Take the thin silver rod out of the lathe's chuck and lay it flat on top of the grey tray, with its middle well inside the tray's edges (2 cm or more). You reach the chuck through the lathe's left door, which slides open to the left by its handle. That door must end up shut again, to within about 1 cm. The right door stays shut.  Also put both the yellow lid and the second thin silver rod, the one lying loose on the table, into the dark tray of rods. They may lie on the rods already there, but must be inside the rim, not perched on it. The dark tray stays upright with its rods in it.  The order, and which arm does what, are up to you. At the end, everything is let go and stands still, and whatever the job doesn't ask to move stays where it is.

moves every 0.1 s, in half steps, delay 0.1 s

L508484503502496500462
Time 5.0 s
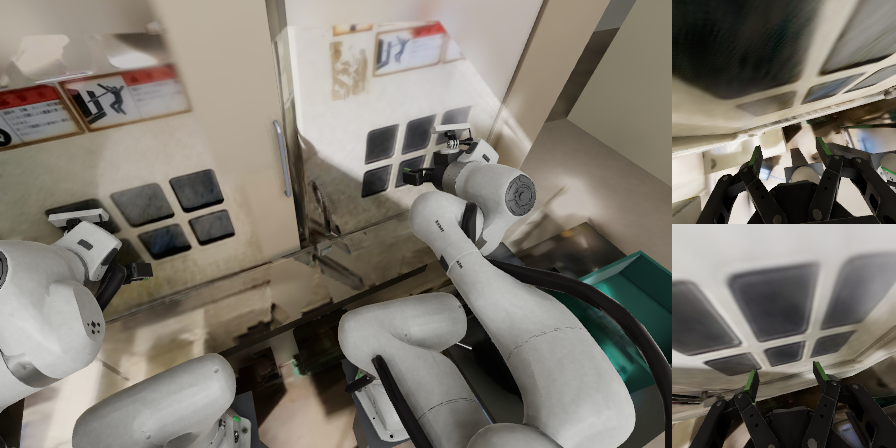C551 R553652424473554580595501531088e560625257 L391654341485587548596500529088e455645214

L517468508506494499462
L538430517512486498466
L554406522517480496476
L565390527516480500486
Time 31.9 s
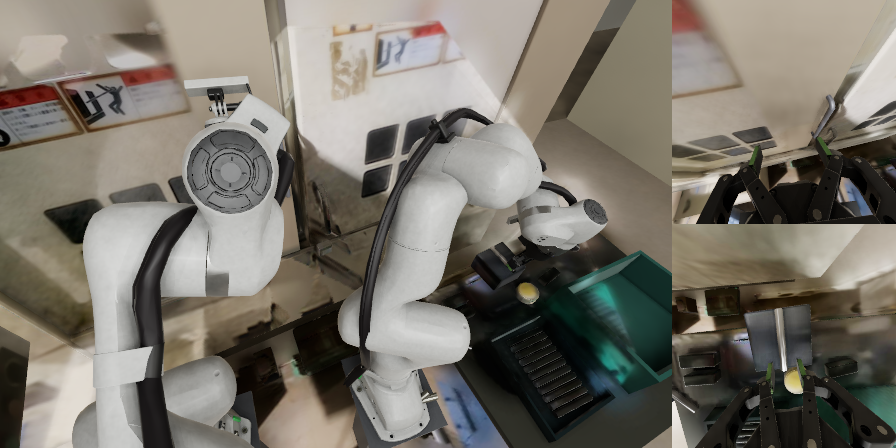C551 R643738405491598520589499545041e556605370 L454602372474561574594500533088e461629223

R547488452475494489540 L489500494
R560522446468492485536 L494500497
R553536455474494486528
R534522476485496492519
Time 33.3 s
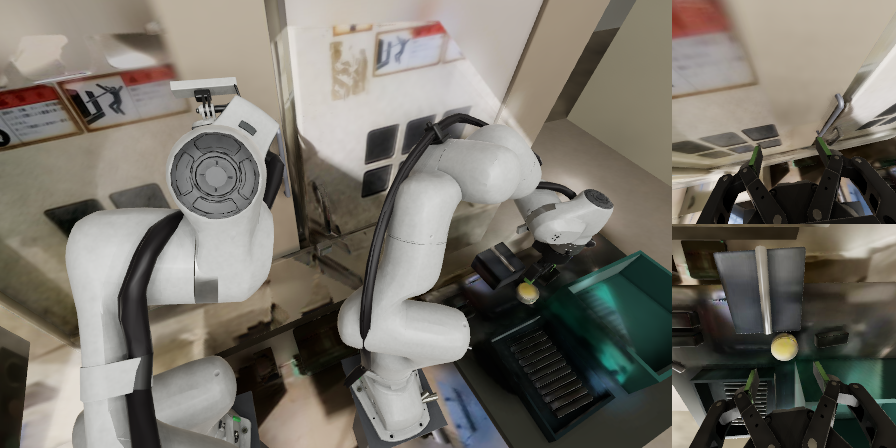C551 R656738392501600497586500551088e557610376 L450601369472561574594501535088e461630222

R507582495493498493500
R506576497495498495500
R508560499
R506544503
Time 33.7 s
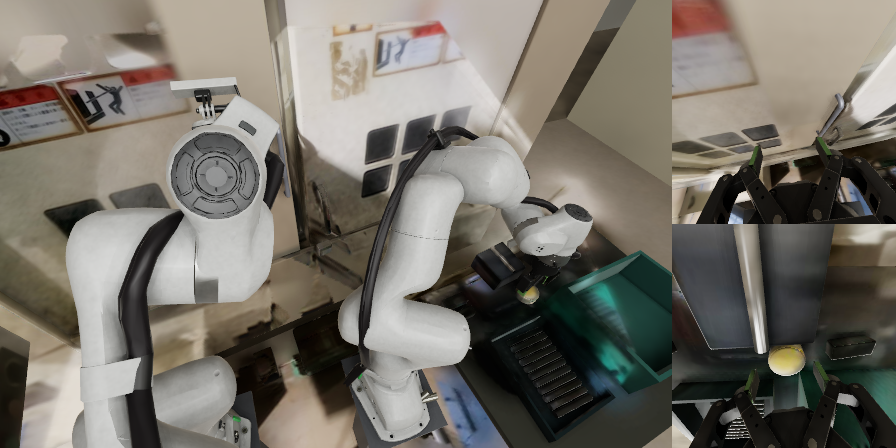C551 R657754390505600492586500551088e560618382 L450601369472561574594501535088e461630222

R506542501
R504532503
R503522505
R502506502502500500460
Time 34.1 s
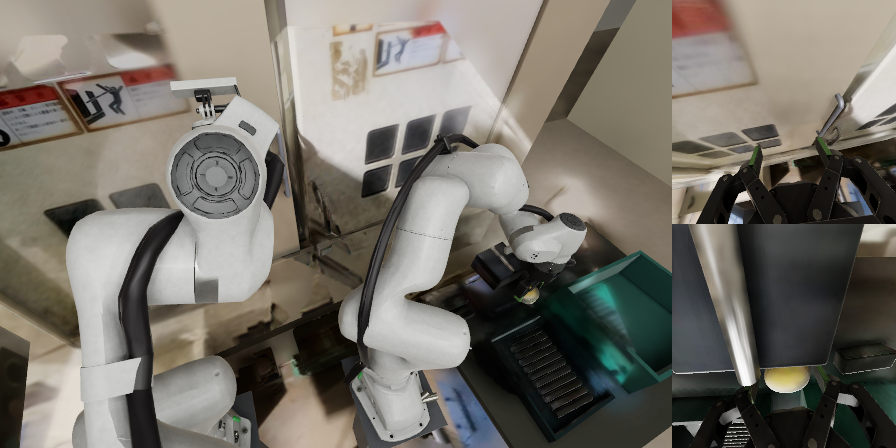C551 R657761390505600492586500551088e564623383 L450601369472561574594501535088e461630222

R502500500502500500460
R502500502502500500460
R499500504502500500460
R497500504500500500460
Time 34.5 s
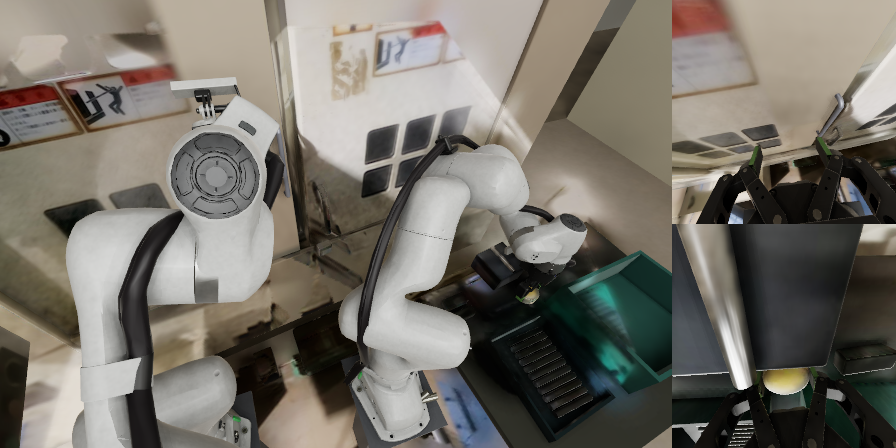C551 R658762390505600492586500551068e564623383 L450601369472561574594501535088e461630222

R498500502500500500460
R498500502500500500460
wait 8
R498480498
R496458497
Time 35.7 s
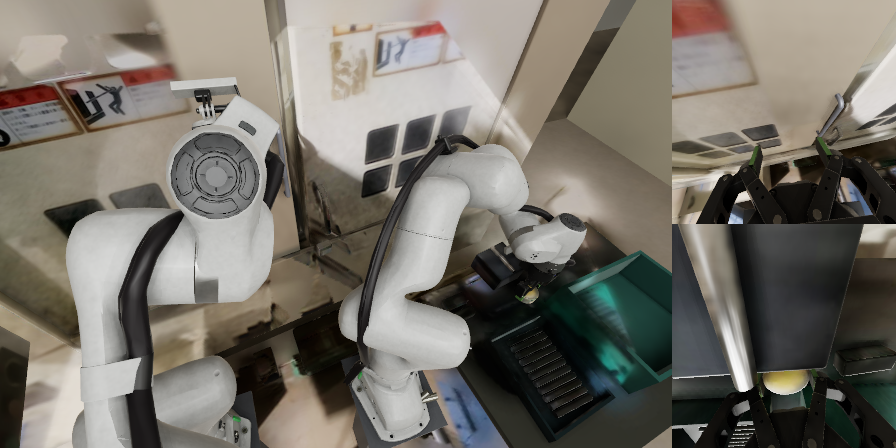C551 R657762390504600493586500551068e564623383 L450601369472561574594501535088e461630222

R484424488500504500490
R469410478500508500490
R448416454500518500490
R437428443498526500490
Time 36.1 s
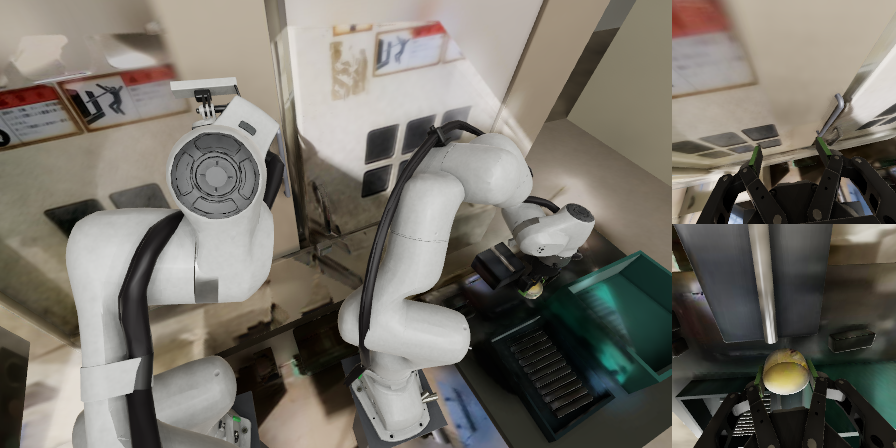C551 R653747387504600493589499546068e558612378 L450601369472561574594501535088e461630222

R454456421498538500490
R478474412498548500490
R500496397498554500490
R506504400500558500490
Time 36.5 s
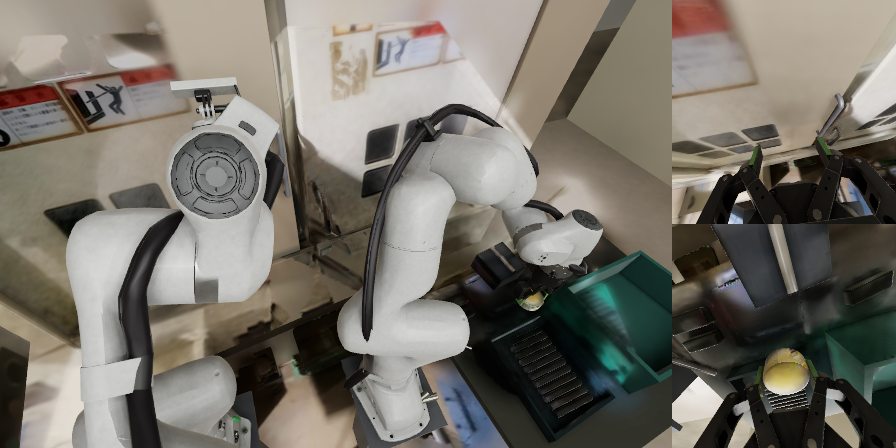C551 R645739370502600492599500516068e551602369 L450601369472561574594501535088e461630222

R506508400500558500490
R508508396500558500490
R506508410500552500490
R507508422500546500490
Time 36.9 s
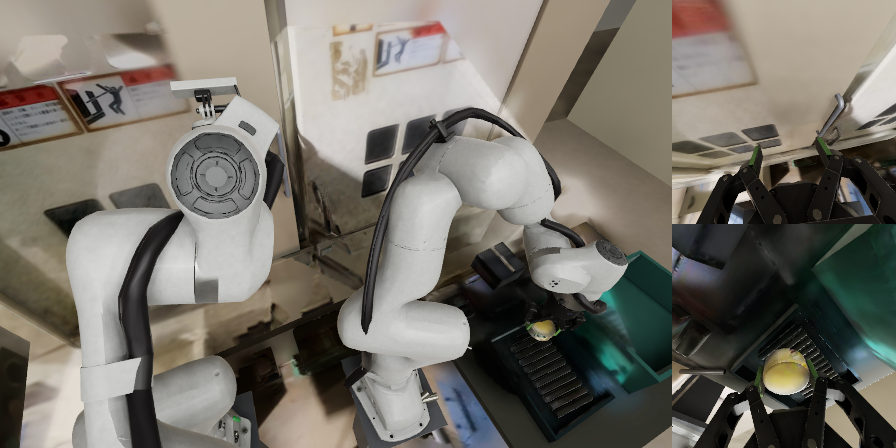C551 R645741349498600492596500472068e556602368 L450601369472561574594501535088e461630222

R505504448498532500490
R504502468498518500490
R505500493500508500490
R503500496
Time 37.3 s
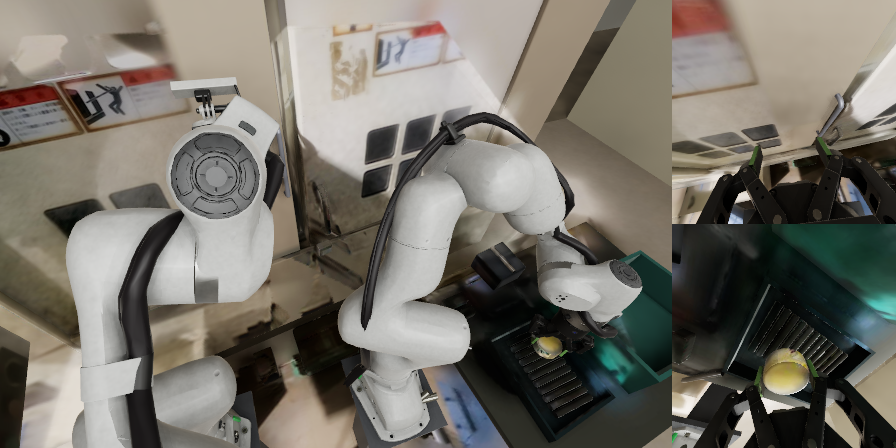C551 R646742339496600492588500453068e559603367 L450601369472561574594501535088e461630222

R505498497
R504498499
R504498499
R504498499
R504498499
hold
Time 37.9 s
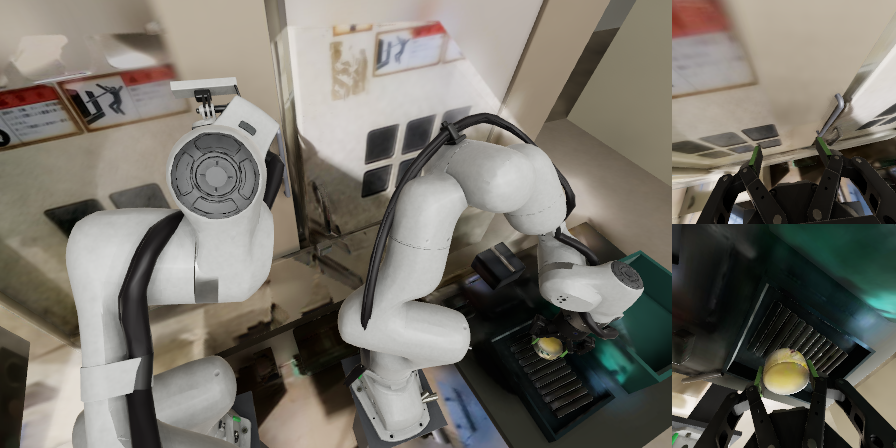C551 R646742339496600493588500452068e559604367 L450601369472561574594501535088e461630222

hold
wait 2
R500514502
R499528506
R499550508
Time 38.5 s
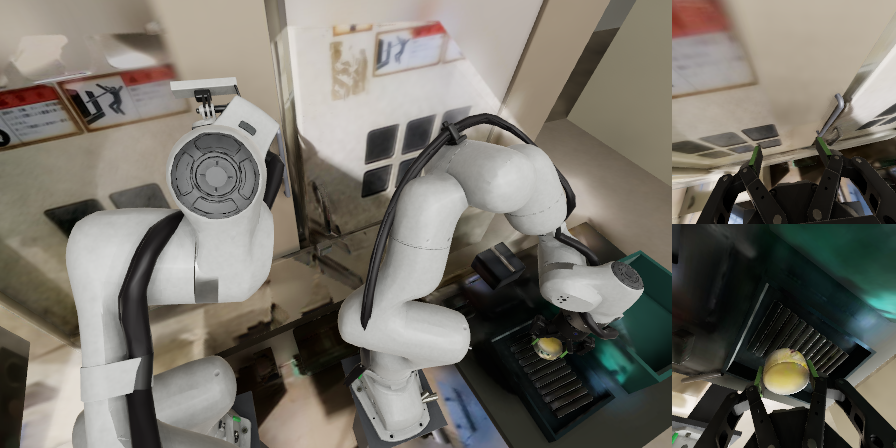C551 R646744339495600493588500452068e560605368 L450601369472561574594501535088e461630222

R501558508
R501550506
R503536505
R503520505
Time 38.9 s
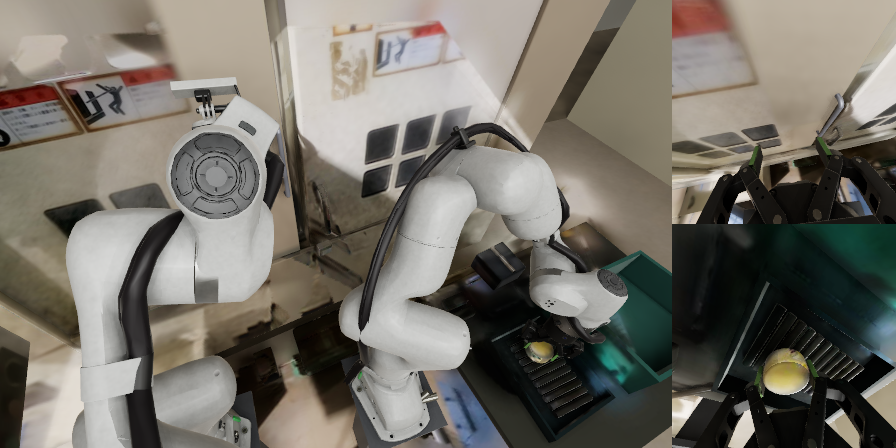C551 R645754340495600492588500452068e566610370 L450601369472561574594501535088e461630222

R502512502
R502506500
hold
hold
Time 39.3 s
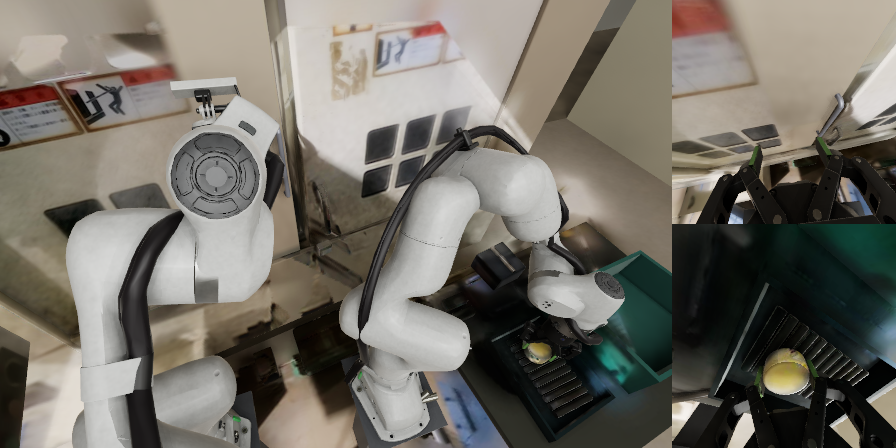C551 R645756340495600492588500452068e567611371 L450601369472561574594501535088e461630222

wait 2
R502500500500500498521
R502500500500500500521
R500500502500500500521
R498498502500500500514
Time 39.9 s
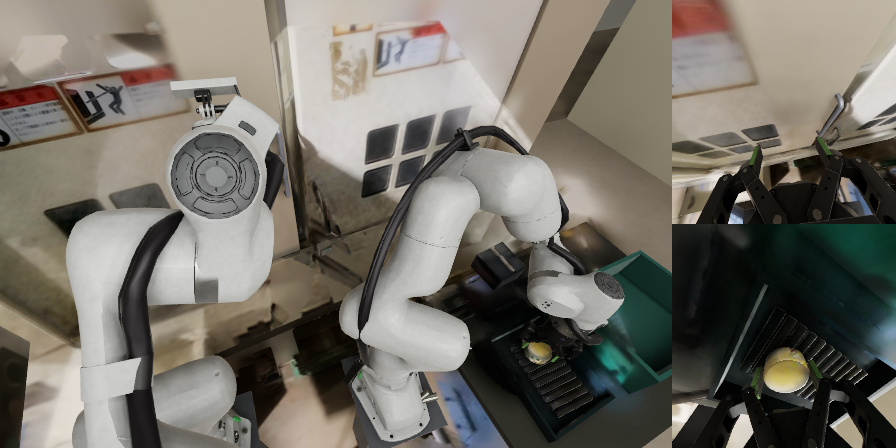C551 R646756340496600492588500452079e567611371 L450601369472561574594501535088e461630222

R500498500500500500505
R500496500
R500474500
R498452500
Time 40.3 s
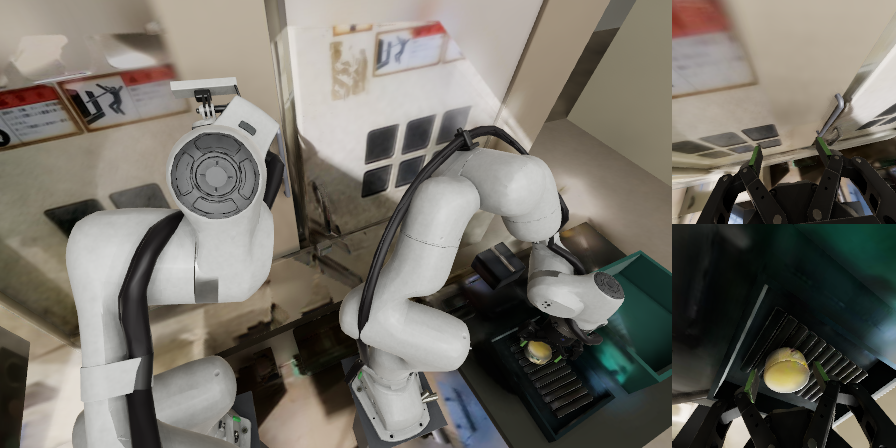C551 R646755340496600492588500453088e566610370 L450601369472561574594501535088e461630222

R490426503500504502500
R484414502500506502500
R465436505499522504460
R444464510499538506460
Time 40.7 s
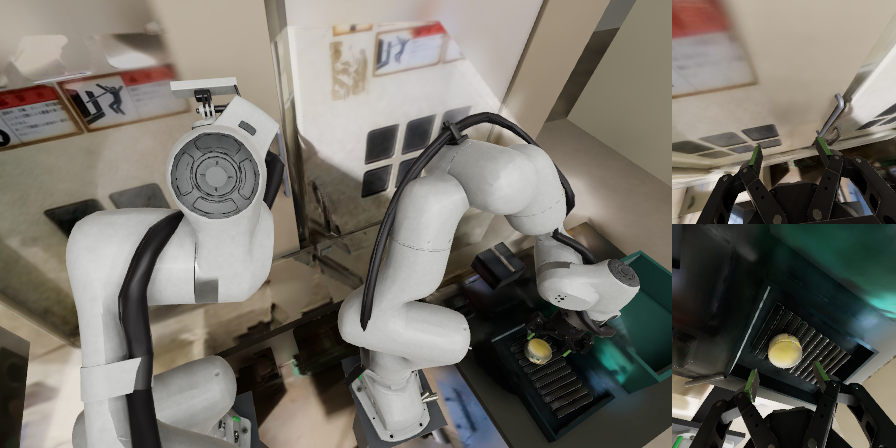C551 R645743340496600492587500451088e560603366 L450601369472561574594501535088e461630222

R428494508495548507461
R423502514495554507471
R421506515497558508480
R423504514499558508489
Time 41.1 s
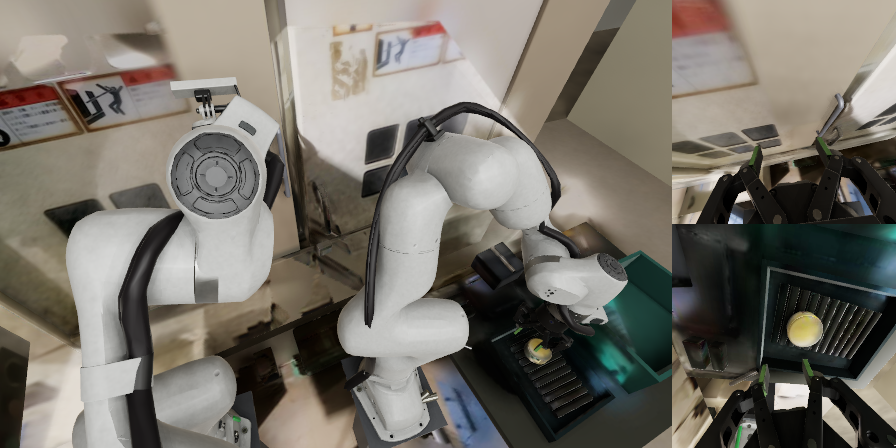C551 R630740343488599494560503420053e549599365 L450601369472561574594501535088e461630222

R425502516499556506500
R423504516499556506500
R421506515497556508500
R423506516497556508500
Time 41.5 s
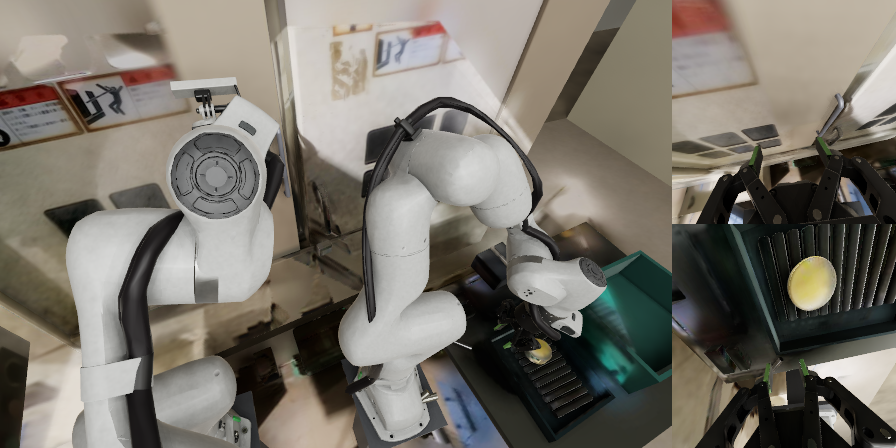C551 R614741346481598500521504402046e540597365 L450601369472561574594501535088e461630222

R425504516497556506500
R423504516499556506500
R429504514499550506500
R440504512499544506500
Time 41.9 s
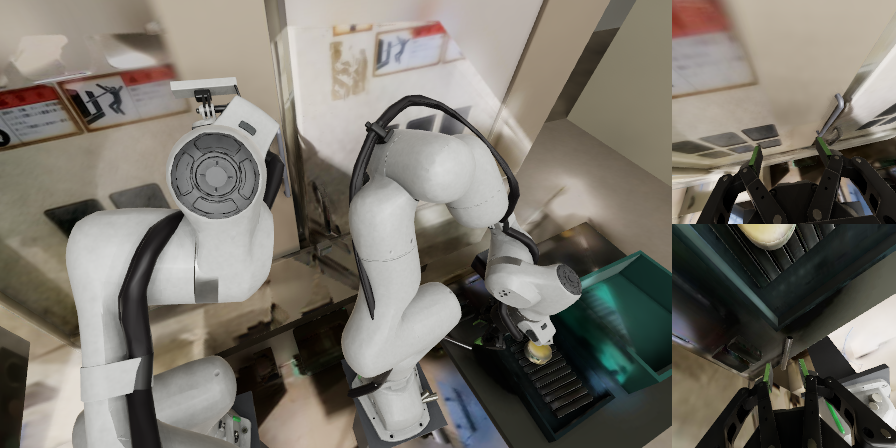C551 R600742349477597506483502401046e531596364 L450601369472561574594501535088e461630222

R460502509499530504500
R475500505500518502500e468510512
R492498503500508500500e482510512
R496498501
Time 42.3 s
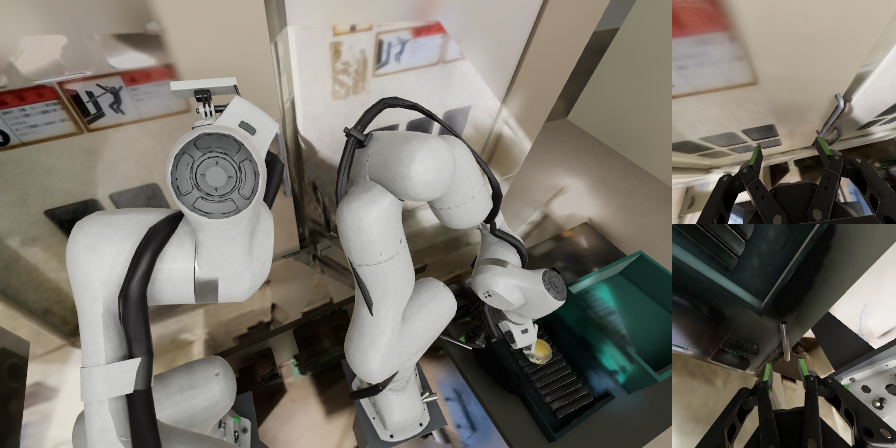C551 R591743350476597511460501408046e524597365 L450601369472561574594501535088e461630222

hold
hold
hold
R496518501
R492536501500498498500
